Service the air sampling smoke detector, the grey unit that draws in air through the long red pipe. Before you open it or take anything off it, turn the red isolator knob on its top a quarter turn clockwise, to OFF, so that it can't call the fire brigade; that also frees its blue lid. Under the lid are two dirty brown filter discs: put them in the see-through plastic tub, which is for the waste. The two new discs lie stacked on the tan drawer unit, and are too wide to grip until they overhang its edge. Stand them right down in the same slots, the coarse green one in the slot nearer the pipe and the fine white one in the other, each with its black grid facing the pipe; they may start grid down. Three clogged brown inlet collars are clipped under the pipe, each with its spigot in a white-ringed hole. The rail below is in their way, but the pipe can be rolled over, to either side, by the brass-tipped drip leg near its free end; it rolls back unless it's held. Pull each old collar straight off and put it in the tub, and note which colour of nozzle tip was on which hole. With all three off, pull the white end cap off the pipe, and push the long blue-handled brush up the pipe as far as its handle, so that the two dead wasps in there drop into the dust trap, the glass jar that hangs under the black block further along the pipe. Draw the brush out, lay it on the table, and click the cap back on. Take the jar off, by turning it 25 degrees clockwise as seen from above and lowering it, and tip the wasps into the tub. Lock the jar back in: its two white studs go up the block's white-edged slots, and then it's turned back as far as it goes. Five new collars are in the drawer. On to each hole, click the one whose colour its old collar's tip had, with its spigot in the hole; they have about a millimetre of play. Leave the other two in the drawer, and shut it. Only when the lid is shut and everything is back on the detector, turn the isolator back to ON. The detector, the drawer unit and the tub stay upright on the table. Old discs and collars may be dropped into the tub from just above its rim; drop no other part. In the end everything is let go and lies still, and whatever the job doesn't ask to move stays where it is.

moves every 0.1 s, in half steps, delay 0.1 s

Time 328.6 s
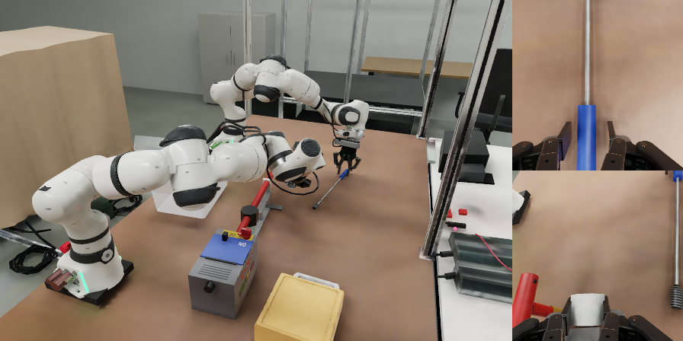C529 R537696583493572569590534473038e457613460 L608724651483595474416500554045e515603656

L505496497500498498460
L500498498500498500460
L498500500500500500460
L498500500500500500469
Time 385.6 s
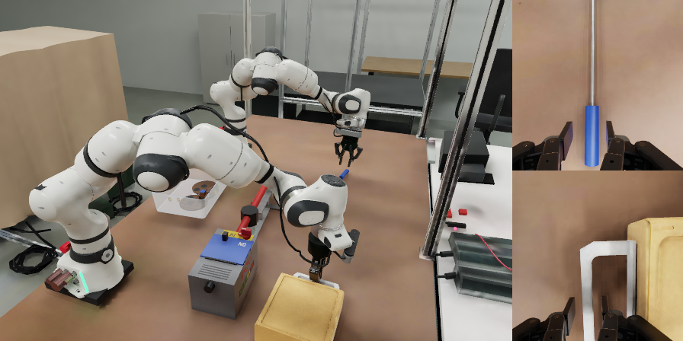C529 R549717463500600501461501408036e446593444 L609709650483595473415500553042e512596658

R500500500500500500464
R498500500500500500467
R500500500500500500477
R500500500500500500487
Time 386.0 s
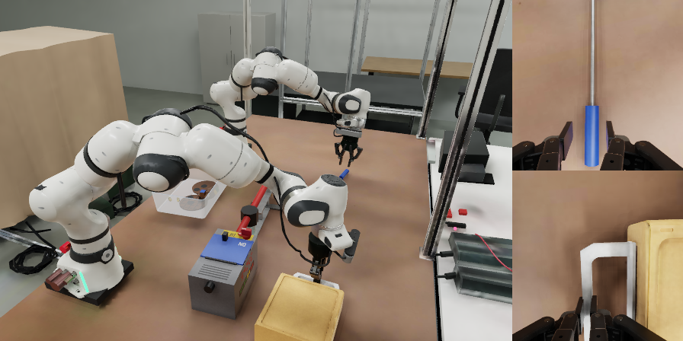C529 R549717463500600500461501408012e447593444 L609709650483595473415500553042e512596658

R498500500500500500489
R509500524500500500489 L474500488493498505536
R521500548500500500489 L447500476486494512536
R530500569 L432500469482492513534
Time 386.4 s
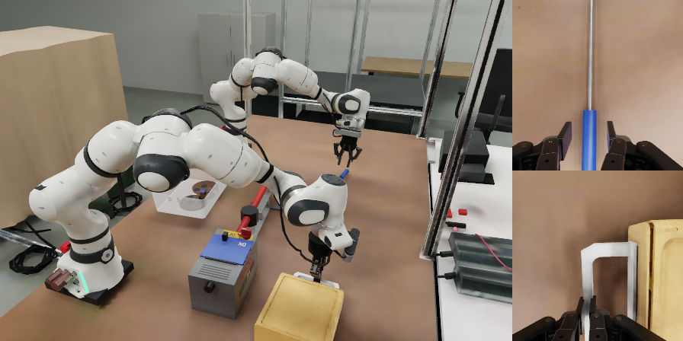C529 R550717468501600500461501408012e448594446 L603709647480593469414499552055e511594659

R532500568 L436500470482492511524
R529502559 L436500470484492514514
R530502557 L436500470484492514500
R531502561 L436498470482492513500
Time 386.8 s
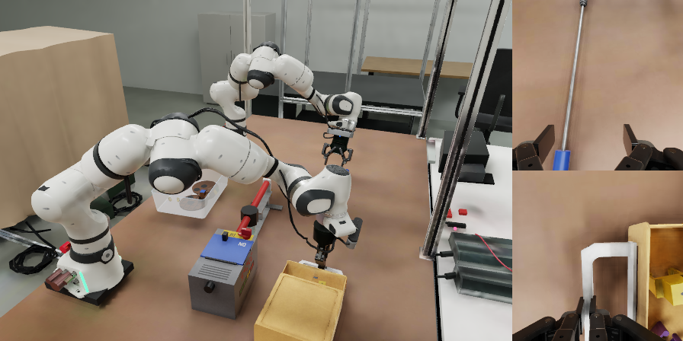C529 R556717482500600501461501408012e452600453 L590709641473586456412496547079e507588660

R531502563 L434498470482492511500
R531502561 L436500470484492512500
R531502561 L436500468484492514500
R530502557 L436500470482492513500
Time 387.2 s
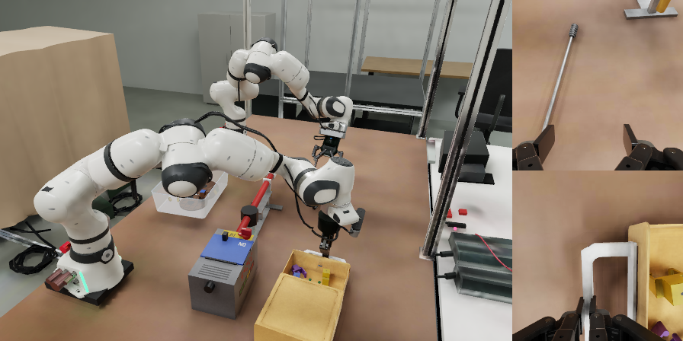C529 R562717495500600501461501408012e455607461 L576709634468577445410492542079e505584663

R528502553 L438498472482492513500
R518502529 L436498470482492513500
R510502512 L436498468484492512500
R505500497500500500525 L438500470484492512500
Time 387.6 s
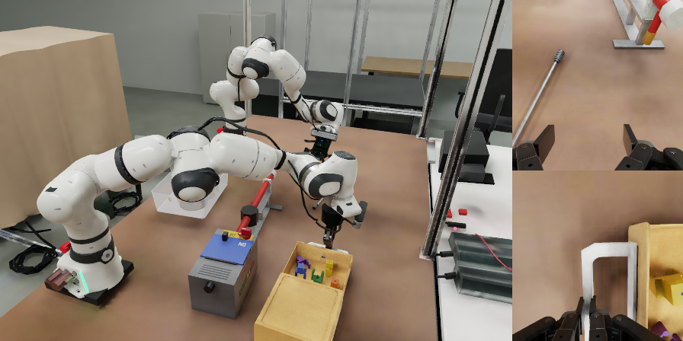C529 R565717502500600500461500408012e457614467 L563709628464566434408488538079e503581664

R502500498500500500525 L436498470482492513500
R502502500500500500524 L438500470482492513500
R502502502500500500515 L438500470482492511500
R502470500500500500506 L442498471484492512500
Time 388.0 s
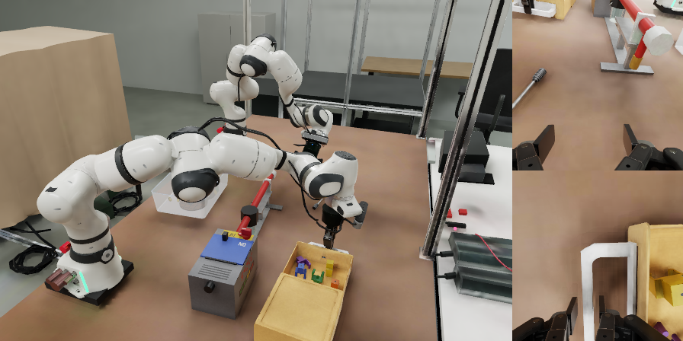C529 R565717502500600500461500408033e457613467 L551709623462555425408484535079e502580665

R500440500 L445498473486492512500
R496438499 L462498482489494508500
R486446496 L463498480489494506500
R485450490 L455496477486494510500
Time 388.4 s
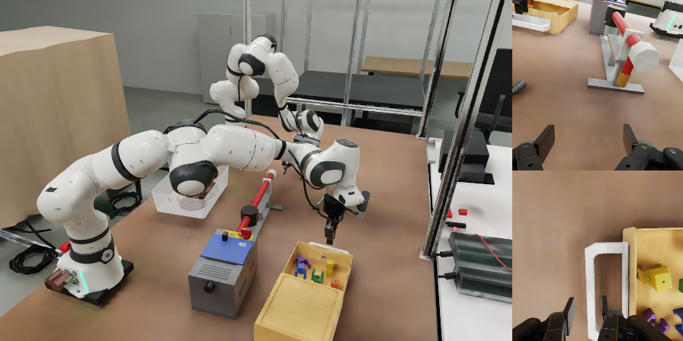C529 R565706502500600500461500408036e455607466 L540709618463544418407480531079e502579665

R485448490 L458498481489496508500
R470462483 L457500479489494508500
R455486475 L447496474484492512500
R449490464 L432500469482492513500
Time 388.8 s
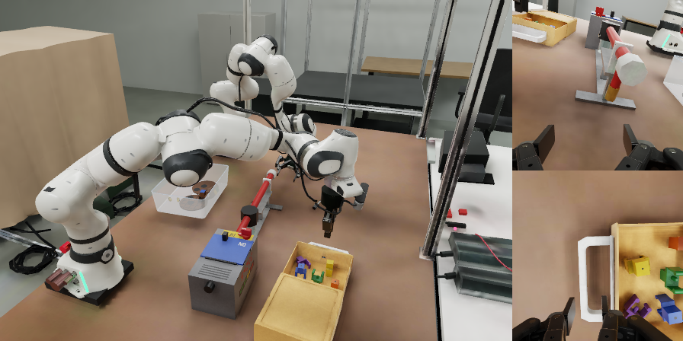C529 R560698498500600500461500408036e452598462 L529708613463532413408475530079e502580664

R449484462 L440502470484492512500
R468492483 L469500481491494507500
R474498488 L470500485491496507500
R472496484 L468496485489496508500
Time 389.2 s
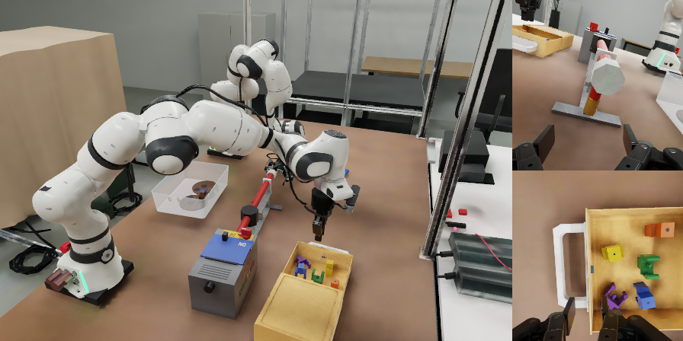C529 R553696492500600500461500408036e446587456 L520708608465522409408471528079e502583662

R467492477 L462502482489494508500
R478492486 L476504488495496503500e487516480
R483498493 L491498495e482508483
R485498494
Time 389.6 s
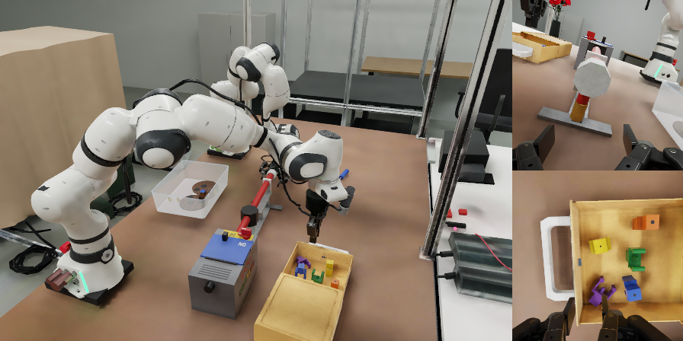C529 R548695489500600500461500408036e443583454 L515709606467517407409470527079e502585660

R484494487
R485494492
R487498494
R487498494 Le486512486
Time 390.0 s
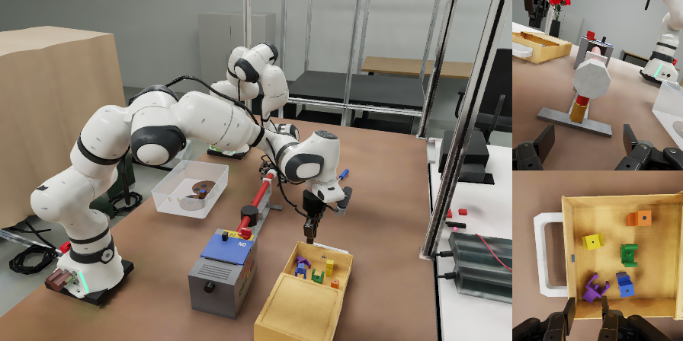C529 R545694486500600500461500408036e441581453 L515709606467517407409470527079e500585659

R487496492 Le485512481
R489496494
R494500499
L506498501
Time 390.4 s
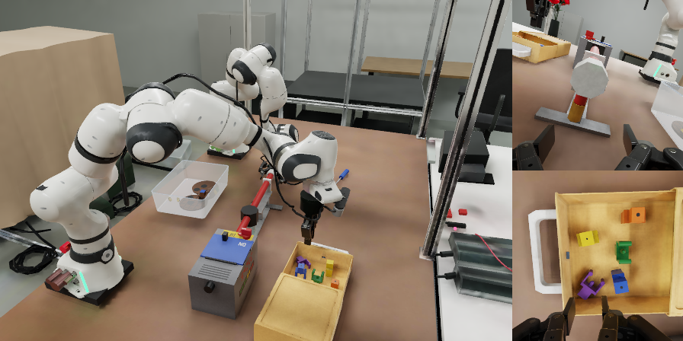C529 R544694485500600500461500408036e439579452 L515709606467517407409469527079e498587657

hold
hold
hold
hold
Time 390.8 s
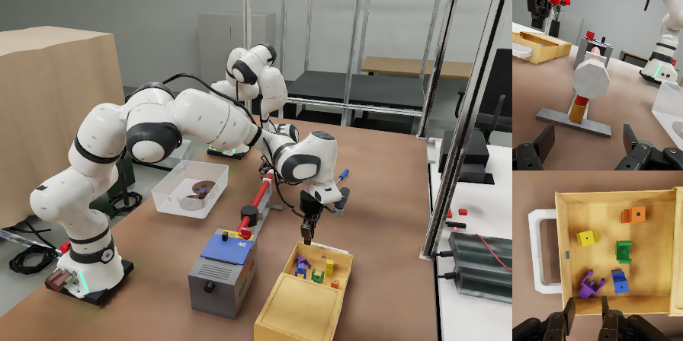C529 R543694485500600500461500408036e439579452 L515709606467517407409469527079e498586657

hold
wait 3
L488504476
L477508450
L471514437
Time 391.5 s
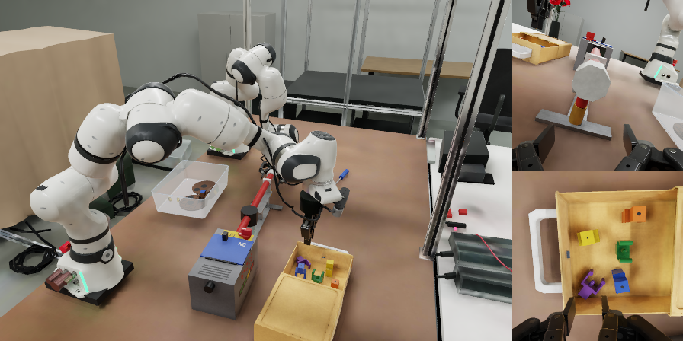C529 R543694485500600500461500408036e439579452 L513709601466516407409469528079e496587656

L476512444
L484510457e476512482
L486510459e474514482
L492508474500500500460
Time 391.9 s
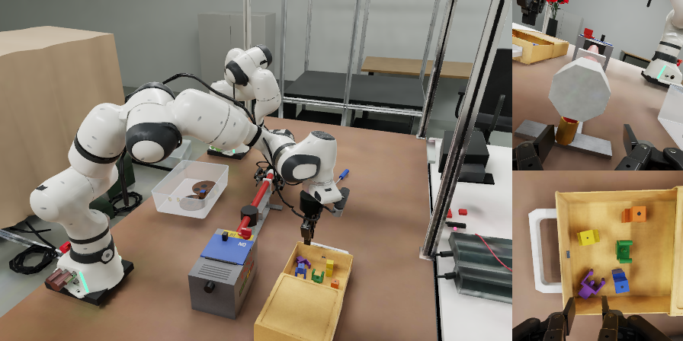C529 R543694485500600500461500408036e439579452 L508711591466517407409469528079e491588653

L499502492500500500460
L505498505500498500460
L499498504500500500460
L496498501500500500460e489504494
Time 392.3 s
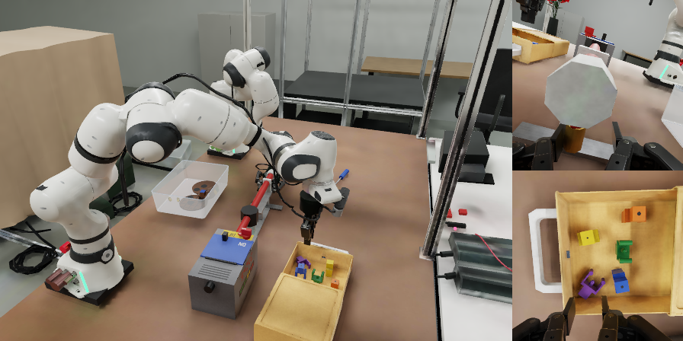C529 R543694485500600500461500408036e439579452 L508712590467517407409469527045e489589652

L498498500500500500460e489506494
L500500500500500500467
L500500500498500500477
L502500500498500500479
